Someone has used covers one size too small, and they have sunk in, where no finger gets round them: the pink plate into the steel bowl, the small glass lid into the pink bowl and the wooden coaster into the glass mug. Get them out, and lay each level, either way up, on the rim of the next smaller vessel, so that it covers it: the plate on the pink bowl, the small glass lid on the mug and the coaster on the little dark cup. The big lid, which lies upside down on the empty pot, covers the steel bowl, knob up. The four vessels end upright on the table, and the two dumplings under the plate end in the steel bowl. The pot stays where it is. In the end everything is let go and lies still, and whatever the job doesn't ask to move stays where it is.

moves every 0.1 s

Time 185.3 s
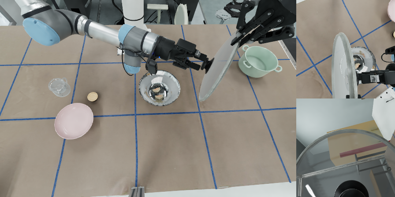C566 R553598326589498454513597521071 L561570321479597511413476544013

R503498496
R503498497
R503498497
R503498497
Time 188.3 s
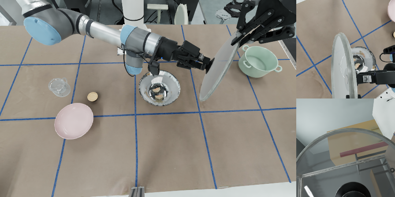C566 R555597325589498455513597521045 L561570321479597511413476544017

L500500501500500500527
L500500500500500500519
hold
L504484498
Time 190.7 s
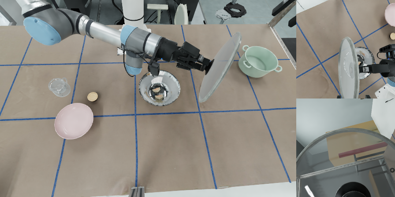C566 R555599324589500454511597521045 L570548316479597511413476544040

R516524499506501513490
R519530499508501516490
R521537500510501520490
R520545502511501523490
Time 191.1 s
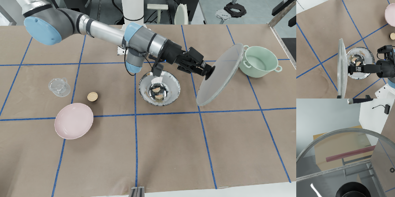C566 R559606323587515454498596527045 L570548316479597511413476544040

R518552503513501526490
R514557505515501528490
R509561508517502530490
R503564511518502531490
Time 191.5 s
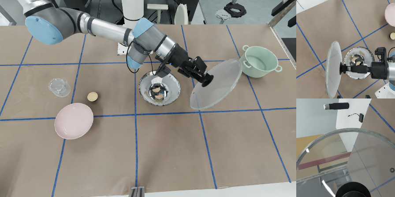C566 R562620324581540456477589538045 L570548316479597511413476544040

R495565514520503532490
R488565517521504533490
R480564521522505533490
R473560525522506533490
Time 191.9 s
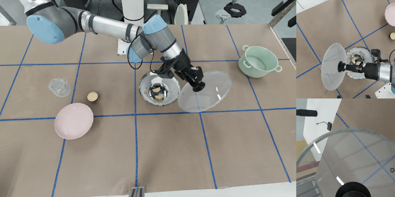C566 R560637327564567463455572553045 L570548316479597511413476544040

R466556529522507533490
R460550532523508532490
R456544535522508531490
R453537537522509530490
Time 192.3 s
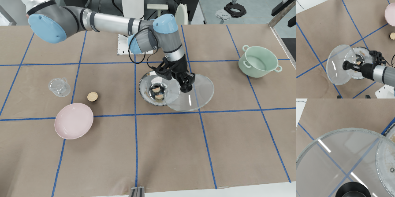C566 R550650333541588474443547567045 L570548316479597511413476544040

R451530538521509528490
R452524538520509526490
R453518537518509524490
R457512536516509521490
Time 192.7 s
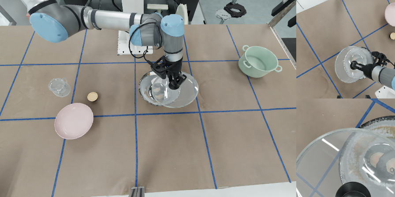C566 R538657341518598487441521578045 L570548316479597511413476544040

R461508533514508519490
R467504529512507516490
R474502524510506513490
R482500519507504509490
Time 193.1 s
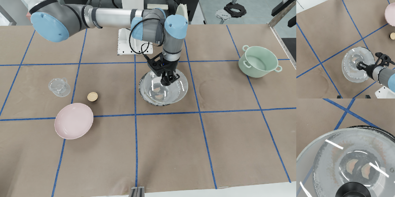C566 R529659348503600497444504583045 L570548316479597511413476544040

R490499513505503505490
R496498509503502503490
R499498506
R501498504
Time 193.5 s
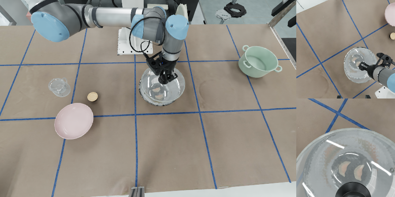C566 R527659350500600500446500584045 L570548316479597511413476544040

R502498503
R502499502
R502499502
R502500502
